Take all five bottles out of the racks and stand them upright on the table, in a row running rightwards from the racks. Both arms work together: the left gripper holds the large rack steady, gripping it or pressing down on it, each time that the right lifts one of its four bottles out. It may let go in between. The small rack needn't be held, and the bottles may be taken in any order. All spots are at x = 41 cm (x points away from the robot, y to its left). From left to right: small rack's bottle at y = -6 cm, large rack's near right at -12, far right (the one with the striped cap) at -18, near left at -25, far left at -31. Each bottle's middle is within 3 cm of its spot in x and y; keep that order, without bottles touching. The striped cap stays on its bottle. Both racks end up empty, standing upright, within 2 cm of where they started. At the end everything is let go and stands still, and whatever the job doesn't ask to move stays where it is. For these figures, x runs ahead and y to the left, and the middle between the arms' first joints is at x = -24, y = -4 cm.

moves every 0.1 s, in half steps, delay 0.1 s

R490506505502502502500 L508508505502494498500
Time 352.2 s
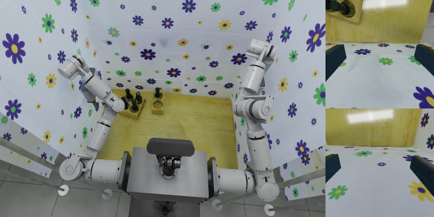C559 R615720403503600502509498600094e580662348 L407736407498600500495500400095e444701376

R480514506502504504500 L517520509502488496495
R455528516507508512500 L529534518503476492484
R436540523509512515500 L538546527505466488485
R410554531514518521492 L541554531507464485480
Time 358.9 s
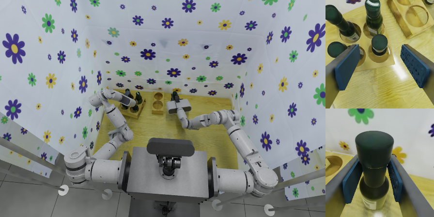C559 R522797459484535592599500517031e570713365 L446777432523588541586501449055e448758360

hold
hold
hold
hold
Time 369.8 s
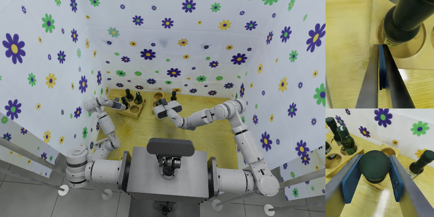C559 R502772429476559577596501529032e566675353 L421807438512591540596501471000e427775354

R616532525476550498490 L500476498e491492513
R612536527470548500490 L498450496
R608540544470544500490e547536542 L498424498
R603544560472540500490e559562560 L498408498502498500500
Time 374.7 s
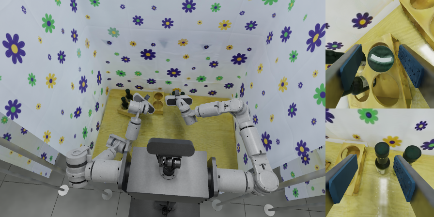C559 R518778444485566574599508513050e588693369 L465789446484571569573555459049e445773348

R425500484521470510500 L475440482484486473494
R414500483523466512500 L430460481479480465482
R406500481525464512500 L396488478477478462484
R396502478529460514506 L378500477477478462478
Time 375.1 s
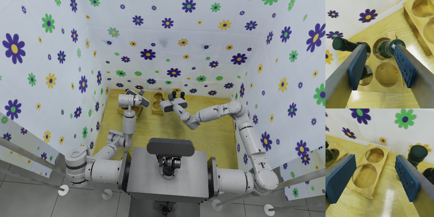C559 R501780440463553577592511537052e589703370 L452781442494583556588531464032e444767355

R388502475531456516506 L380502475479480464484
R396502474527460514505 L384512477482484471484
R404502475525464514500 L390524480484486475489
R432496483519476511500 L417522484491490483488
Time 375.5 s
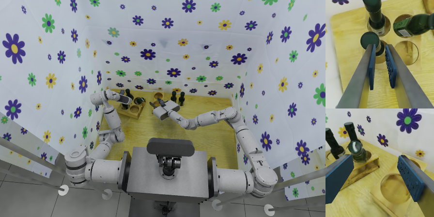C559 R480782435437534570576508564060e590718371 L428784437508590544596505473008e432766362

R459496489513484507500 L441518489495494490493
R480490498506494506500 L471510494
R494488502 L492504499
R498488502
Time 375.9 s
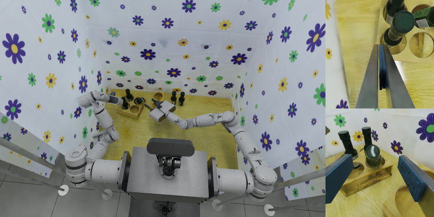C559 R476783433432530567572507569060e589725370 L420786436510590542597500476000e426767363

R498486502
R498486504
R498486504
R498492502
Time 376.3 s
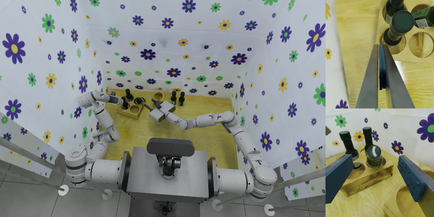C559 R475783433432529567572507569060e589725370 L420786436510590542597500475000e426767363

R498496502
R500496500
hold
hold
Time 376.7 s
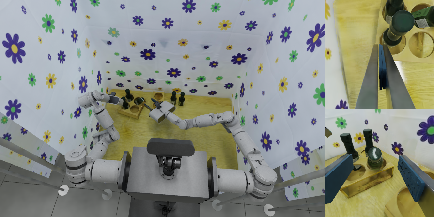C559 R475782433432528567572507569060e588726370 L420786436510590542597500475000e426767363

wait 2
R481514516504496498500 L500518502498502500500
R464528533508492495500 L502536504
R451536538508492493500 L504560506496504500500
R445538540505492492500 L505578508496506500500
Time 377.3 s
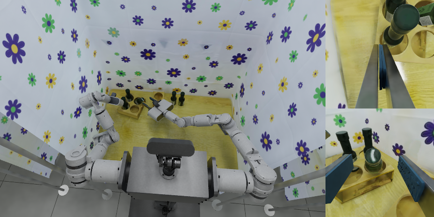C559 R470787440431527566569502572060e584731368 L420793437511591541596500473000e426770361

R452526534504494496500 L502570504496506500500
R500500500500500500500 L500500500500500500500
R500500500 L500500500500500500500
R497508512 L490476501
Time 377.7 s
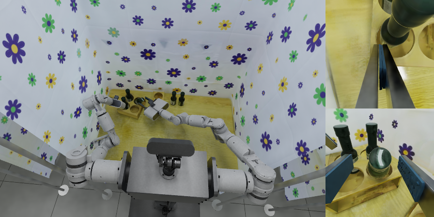C559 R466789444430528566569501573060e577736365 L422799438512591540595500470000e426772358

R494502502 L496486498
L500496500
hold
hold
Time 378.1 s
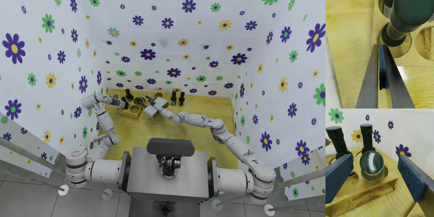C559 R464789444430528565568501573060e576737365 L422797438512591540595500470000e426772359

hold
R498500500502498500500 L500502500
R498502500 L500504500
R498502500 L500504500
R496502500e486482499 L500504500
R496502502e484480499 L500504500
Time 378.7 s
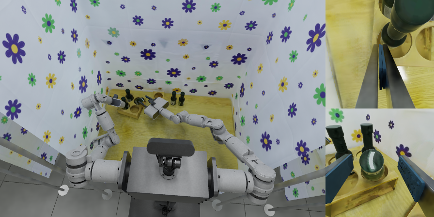C559 R464791443429528565568502573060e576737365 L422797438512591540596501470000e426772359

R496502500 L500506500
R496500502 L500506500
L500504500
L498504500
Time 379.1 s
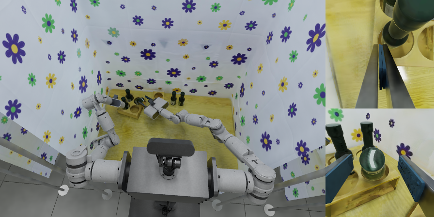C559 R463791444429528565568500574060e574735364 L421798438512591540596501471000e426772358

R498502500 L498504500
R496502500 L500504500
R496502500 L500506500498498500500
R496502500 L500506500
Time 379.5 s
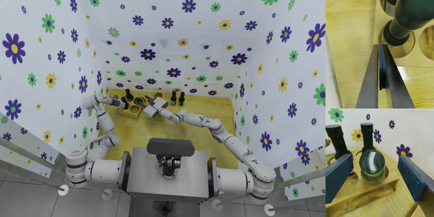C559 R463790444429527565568500574060e573735364 L421799438512591540596501471000e426773358

Re490492499 L500506500
R496502500e490492499 L500504500
R498500500502498498500 L500504500
R498502500 L500504500
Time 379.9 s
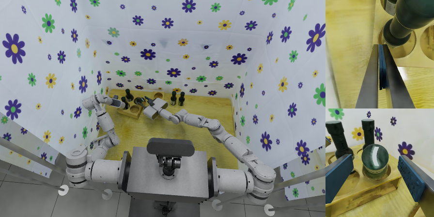C559 R462792444429528565567500574060e571735363 L421800438511591540596501471000e426773357

R498502502 L500504500
R496502502 L500506500
R496502500 L500506500
R496502500 L500506498
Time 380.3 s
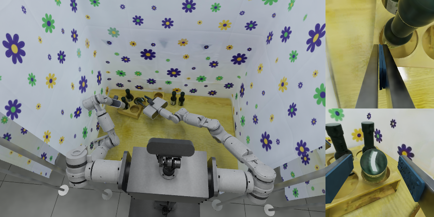C559 R462791445429528565567499574060e571735363 L421801438511591540596501472000e426773357

L498504500
R496502500 L500504500
hold
R498502500500500498460 L500504500
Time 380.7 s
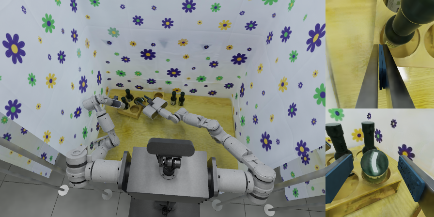C559 R461791445429528565567499574060e570735363 L420802438511591540596501472000e426774357

R500502500500500500460 L500506500
R500500500500500500467 L500506500
R500500500500500500480 L500506500498498500500
R500500502500500500487 L498504500
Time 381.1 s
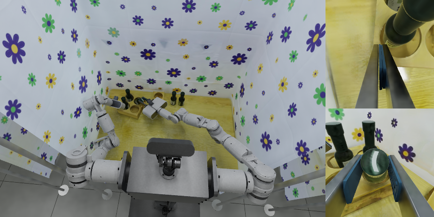C559 R461792444429528565567499574031e570735362 L421803438511591539596501472000e426774356

R500500500500500500487 L500504500
R500500500500500500487 L500504500
hold
L500504500
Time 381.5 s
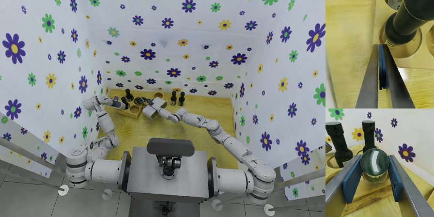C559 R461792445429528565567499574031e570735362 L421804438511591539596501472000e426774356

L500506500
L500506500
L500506500
L500504500
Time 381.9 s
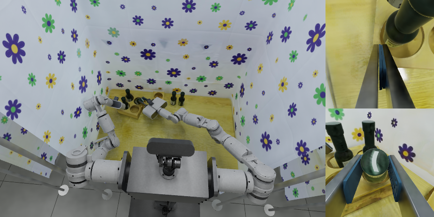C559 R461792445429528565567499574031e570735362 L420805438510591539596501472000e426775355

L500504500
L500506500
L500504500
hold
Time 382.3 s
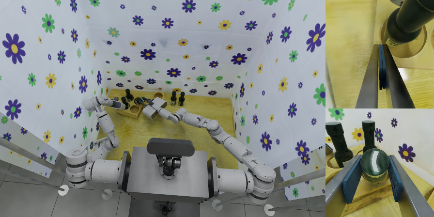C559 R461792445429528565567499574031e570735362 L420806438510591539596501473000e426775355

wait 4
L500502500
hold
hold
hold
L500506500
L500508500
L500504500
L500502500
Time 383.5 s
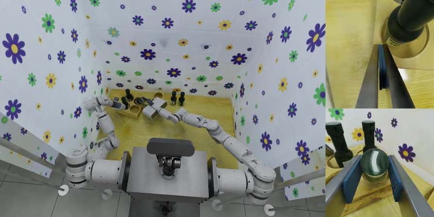C559 R461792445429528565567499574031e570734363 L420807438510591539596501473000e426775354

L500504500
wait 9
R500482502498500494490 L498502496
R498464504493500490490 L498504494
R502444502487500489490 L500504496
R506434498487500487490
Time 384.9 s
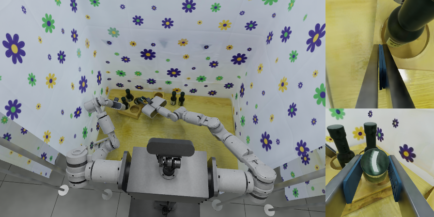C559 R461786443431536562566499575031e570724364 L420807438510591540596501473000e426776354

R516420495485500485490
R521410488485500483490
R561426479489514489490
R598450466493526492490
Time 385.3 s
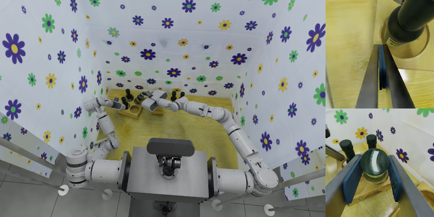C559 R467771440437549560570503572031e569697362 L420807438510591540596501473000e426776354

R624476472499536492490
R631488476502542496490
R634504470496546498490
R634506474494548498490
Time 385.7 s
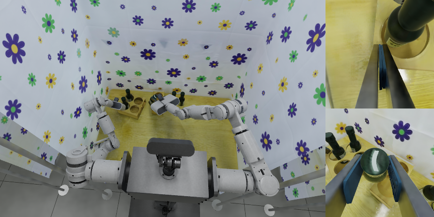C559 R494770432458554573587500549030e565674352 L420807438510591540596501473000e426776354

R631508484492550499490
R630516490486550499490
R622520501482552499490 L500474496500498500500
R613524509480550500490e508494501 L498446494500496500500
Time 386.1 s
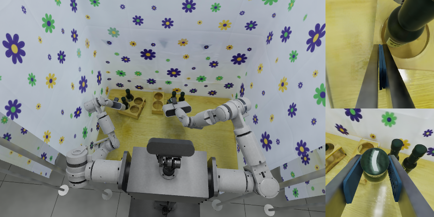C559 R521773430488562578599502514030e565668348 L421806437511592539596500473000e426774355

R605530514476550502490e515504513 L506420498504500498516
R602530518474550502490 L514402501506506498516
R599534536476548504490 L521410506506514498533
R600540552476546504490e568562573 L525422510506518500523
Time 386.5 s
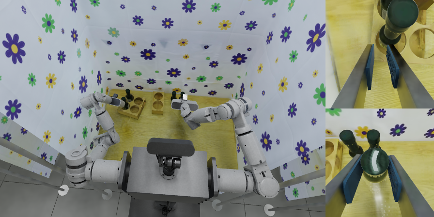C559 R541778436513574566598502480030e569672352 L423788437514590542595500469026e427768362

R578538580484528503490e576582580 L523438510506516500530e514458531
R556536604492510503490 L521444510504514498518e516462525
R530542574 L514470505502506498508
R513550535 L504490502
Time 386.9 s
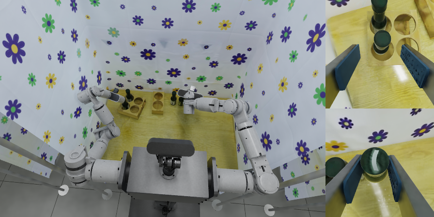C559 R555785454520578559594500467030e579685364 L427777439518588543592500460055e428761367

R503536512e511542517
R500520502e515526513
R500510500
hold
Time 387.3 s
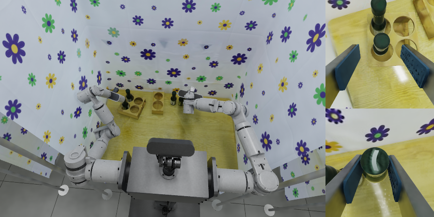C559 R555791455520579558595501468030e581692367 L427777439518588543592500460055e428761367

hold
hold
R500504500 L505520510
R500506500 L511540517500502500500
R500504500500500500522 L516552521
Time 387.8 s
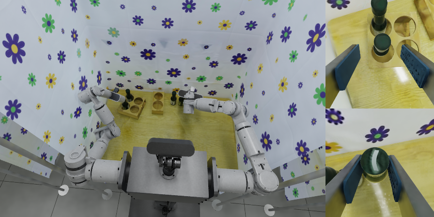C559 R555791455520579559595501468030e581693367 L428781440518589543592501460055e428762366

R500502500500500500522 L516556523500504500500
R500500500500500500515 L512548519
Re515508507 L507538515
R495482490e518494505 L505518508500500500462
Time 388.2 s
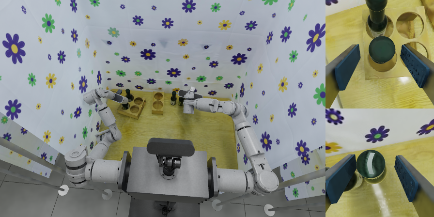C559 R554791456520578559595501468051e581692367 L430791445519589542591501458055e429766363

R495466482 L502504502500500500462
R490440475 L500500500500500500472
R487422467 L500500500500500500486
R490432473 L500500500500500500487
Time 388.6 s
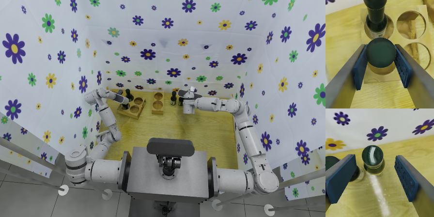C559 R553781449520579558595500468051e584686366 L431792445519589542591501458032e430766363

R493450483e520474496 L500500500500500500487
R495476492e518496505 L500476494500500500487
R498492498 L499452486e491484519
R498498500 L499436492e492470529
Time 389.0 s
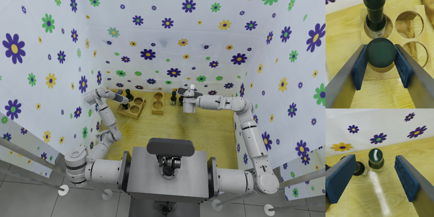C559 R552774447520579559595501468051e586681364 L431787443519589542591500458032e430764364

L498428500
L516436497
L531450488
Re513510507 L558476477
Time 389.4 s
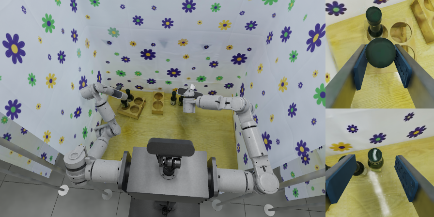C559 R552774447520579559595501468051e586681365 L434775441519589541591500458032e431759368

Re515512509 L578494470
L570502472
L554502478
L527502488
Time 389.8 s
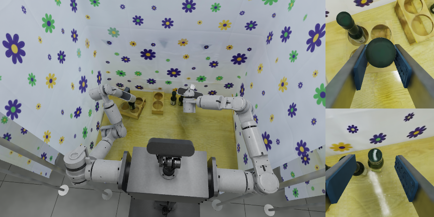C559 R552774447520579559595500468051e587682365 L447774436519589542591500458032e439758365

L510500497
hold
hold
hold
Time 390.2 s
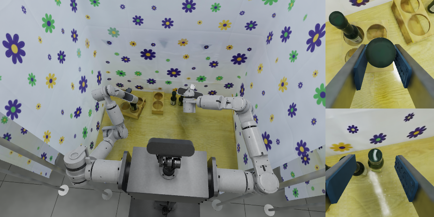C559 R552774447520578559595501468051e587682365 L449775435519589541591500457032e441759364

hold
R483492493508494499500 L504510496504500506490
R465482487514488497500 L509520491509500513490
R463482485514486497500 L515528487511500517490
R465480489514488497500 L517528487513500517490
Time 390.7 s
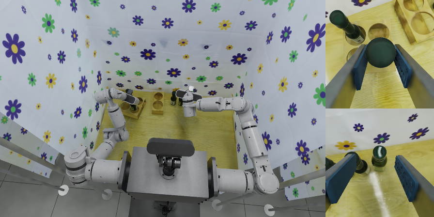C559 R546772445516574565596502473051e586680364 L450777434512587547590510458032e442764359

R467482489514488497500 L519530486516500521490e497548456
R467482487514488497500e500502500 L519534486516500523490e492550454
R467484487514488497500e502508504 L517538487518502527490
R465482489514488499500 L515542487520500529490
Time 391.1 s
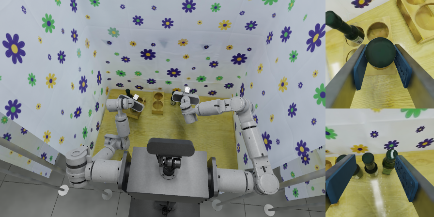C559 R539767442512566574598503482051e584678363 L454784432498582558587530461032e442774349

R465484487514488497500 L515540489518500527490
R463484485514486497500 L511538491518500525490
R463486485514486497500e496510502 L508532493516500523490
R463484487514486499500e498516506 L506530494514502519490
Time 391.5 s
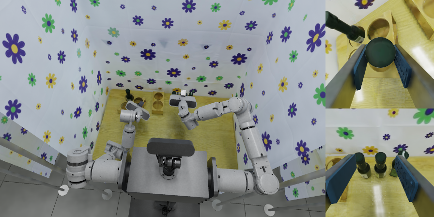C559 R532764440506558581600502491051e582679362 L457792430484572568580550466032e442782338

R461490485514486499500 L502516498507502512518
R461494485512484499500 L498504498500500504518e513502483
R453496484512482499500 L500498500500500500511e517498485
R446496482514480499500e495528508
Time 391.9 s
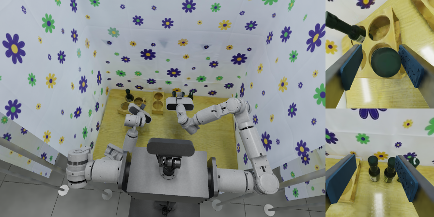C559 R523762436497550587600502503051e580682363 L457793430481569570577555468049e442784334

R438504477514476501500e499538514 L508482493
R434512475512472501500 L515462489
R426520474512468501500 L503446492493494488500
R421526470510464501500 L490438495484490477500
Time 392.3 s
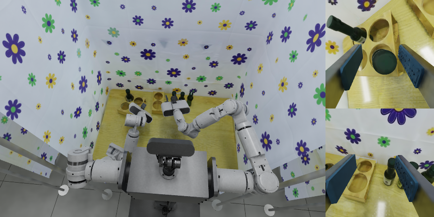C559 R509764431479541589597502523051e579689365 L458787428482571568579551468049e444780337

R413536467508460503500e512560519 L448458508479488467482
R409542469508458503500e518570521 L413482519477486462482
R403552465508454503500 L394496524475484462476e442466585
R397552462508450505500 L396498524475484462482e432462585
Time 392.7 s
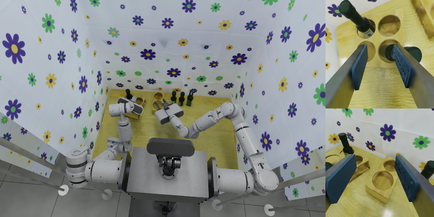C559 R489772424450534580585501552051e580700368 L443781431496584554592524470026e442772350

R403548463508454503500 L396510524480488469482
R411546465508458503500 L402522524484490475488
R434534473506470504500 L425524516489492483488
R459524483504480500500 L447518512493496488492
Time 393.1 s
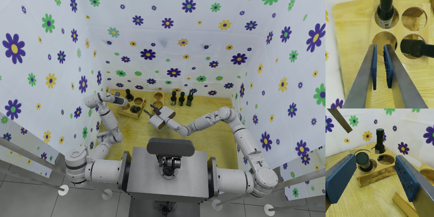C559 R472782418428529564566500575051e581712369 L422785435508590543597503477000e430767362

R479510492502490500500e510526503 L476512506498498494500
R494502496e512518503 L492504501
hold
hold
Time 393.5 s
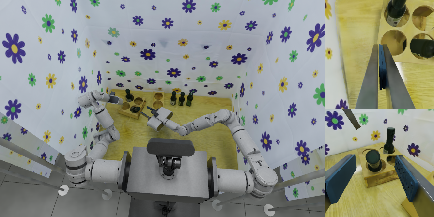C559 R469783417426528561563499578051e581717369 L419786436510590542597500477000e427767363

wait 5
R483516509504498496500 L502516502498502502500
R461532519508494493500 L502532504
R448540524508492493500 L502550504496504500500
R442542527508494493500 L504560506496504500500
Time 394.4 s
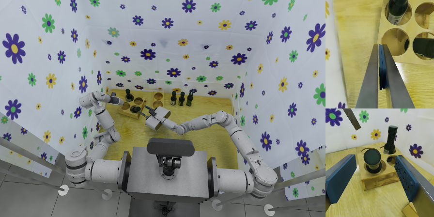C559 R463788421425528560560493579051e577722367 L420792437510591541597501475000e427769361

R452530524506496496500 L504558506496504500500
R460518521e475546482 L504554504
R479508512e493534490 L502540502498502500500
R494506498 L502530500
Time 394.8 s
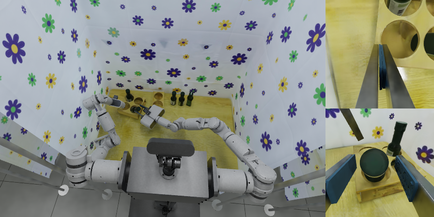C559 R455793426424528559559490580051e571730364 L421803438510592538596500473000e427773357

L502524502
L500522500
L500516498
L500510500
